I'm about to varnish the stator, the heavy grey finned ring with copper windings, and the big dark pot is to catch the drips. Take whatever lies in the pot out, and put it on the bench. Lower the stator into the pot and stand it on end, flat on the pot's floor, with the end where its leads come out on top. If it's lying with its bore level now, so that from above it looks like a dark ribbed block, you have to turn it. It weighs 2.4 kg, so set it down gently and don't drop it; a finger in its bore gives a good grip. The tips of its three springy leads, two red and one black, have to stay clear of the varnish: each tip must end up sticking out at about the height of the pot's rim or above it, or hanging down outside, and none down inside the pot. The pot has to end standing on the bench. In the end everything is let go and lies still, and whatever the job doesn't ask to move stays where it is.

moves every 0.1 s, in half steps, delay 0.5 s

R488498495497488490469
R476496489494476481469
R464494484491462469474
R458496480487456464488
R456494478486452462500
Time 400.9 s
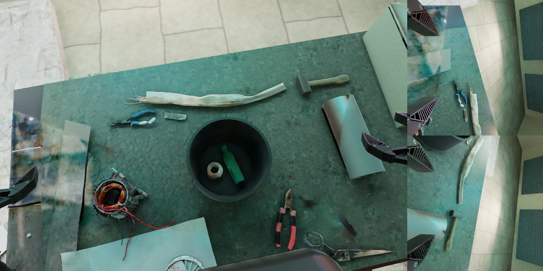C571 R607661315459557571587502549103e615635189 L392662291522559578596499474103e441656195

R456494478486452462500
R458496480486452462500
R458496480486452462500
R456496478486454462500
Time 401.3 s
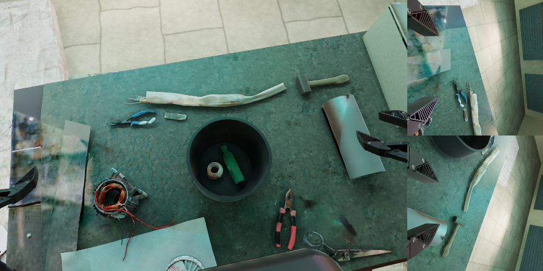C571 R602660312456568559575492565073e623627192 L392662291522559578596499474103e441656195

R454496479488452462500
R445500477487452464500
R436502476487454464500
R433502479488458468500
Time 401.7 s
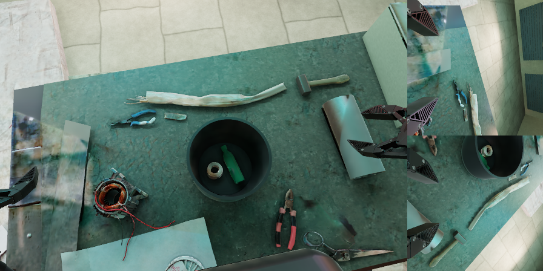C571 R594659308460584537546483587073e635612203 L392662291522559578596499474103e441656195

R431504482491464471500
R426508485492470475500
R417512482493472477500
R404520486494476481500
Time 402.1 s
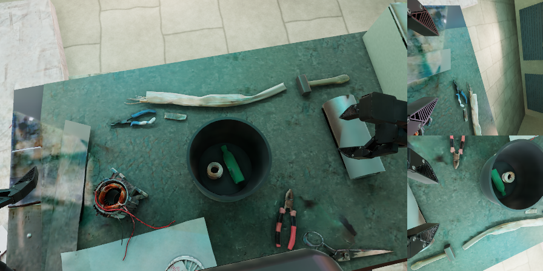C571 R584658304475595518510484598073e641593220 L392662291522559578596499474103e441656195

R386526485495480485500
R380530485495486491500
R376532486496490495500
R377534488497494497500
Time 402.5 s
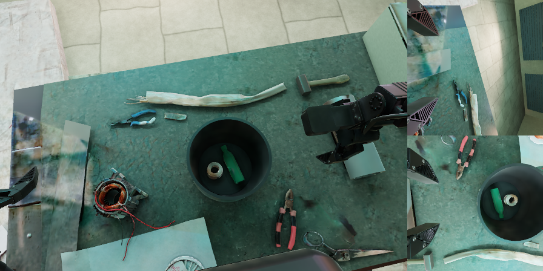C571 R568659299490599506485492598073e634568246 L392662291522559578596499474103e441656195

R374532487497494499500
R376532486496494501500
R378532485496494501500
R402528489
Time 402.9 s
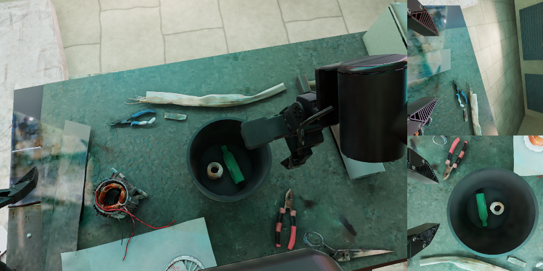C571 R546664297498600503474497596073e612560271 L392662291522559578596499474103e441656195

R423522488
R460512493
R484502497e482496502
Re492492500
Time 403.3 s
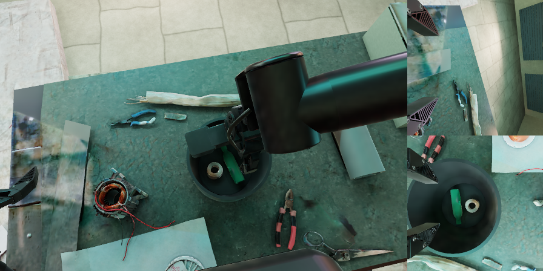C571 R522671295500600501471499596073e589565284 L392662291522559578596499474103e441656195

R499498504
hold
hold
hold
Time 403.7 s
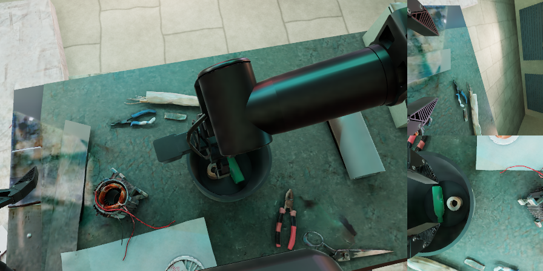C571 R509674293499600500469500595073e576570288 L392662291522559578596499474103e441656195

hold
R503524501
R505548503
R511588496
R513612496
R513628490
R510632491
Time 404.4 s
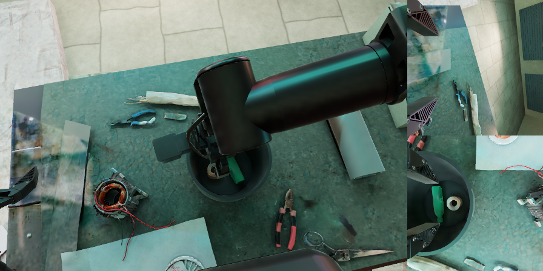C571 R509675294499600501469499595073e575570288 L392662291522559578596499474103e441656195

R507616487
R507596487
R503566491
R504546492e499548490
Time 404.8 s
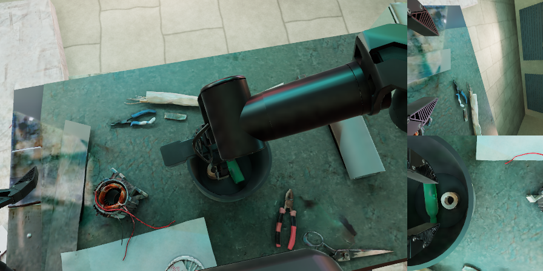C571 R510692295499600502469498595073e574580289 L392662291522559578596499474103e441656195

R501524496497500499460e502532493
R499510490496502499460
R497500499500500500460
R496498499500500500460
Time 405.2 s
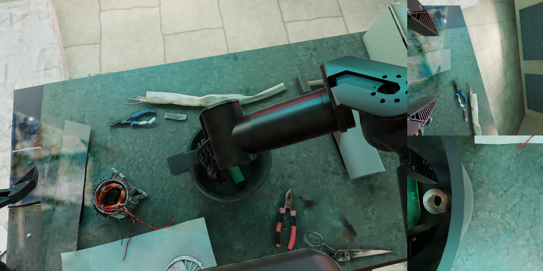C571 R511713294499600501469499595073e571593288 L392662291522559578596499474103e441656195

R497498499500500500460
R497500499500500500460
R499500498500500500460
hold
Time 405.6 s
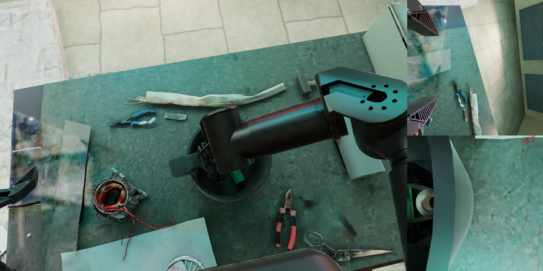C571 R512718294500600500469500595044e570598287 L392662291522559578596499474103e441656195

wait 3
R500472500
R500444500
R497406509
R499384509
R495372512e530430503
R497370511e527428500
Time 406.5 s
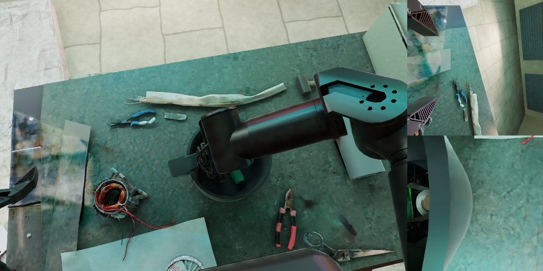C571 R511717293501600500469501595044e570597287 L392662291522559578596499474103e441656195

R509374510
R526376517
R567412525
R600444532
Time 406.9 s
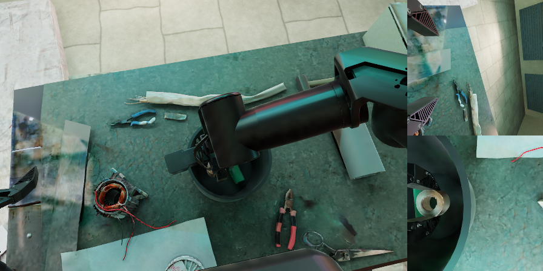C571 R512698293501600499469501595044e574587289 L392662291522559578596499474103e441656195

R625478526
R627492525
R630500522
R630500522
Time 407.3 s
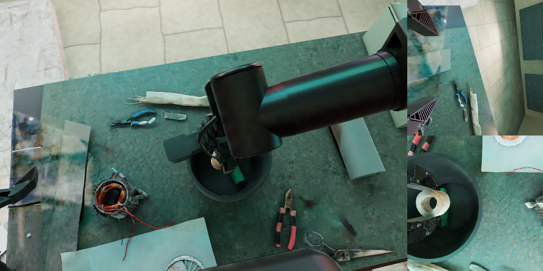C571 R516674294500600499469501595044e583572287 L392662291522559578596499474103e441656195

R628510521
R625520520
R609554514
R593582515
